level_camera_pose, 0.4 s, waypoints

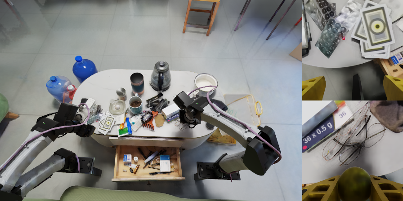R 188 788 331, 7 97 22, 99 -5 -9, 28. L -342 787 298, 19 91 37, 89 0 -46, 66. Camera 901, -1 87 50, 100 1 0
R547697333507597522599495491028 L415697325519591537589500454066

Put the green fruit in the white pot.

R568693371501595530600499499023
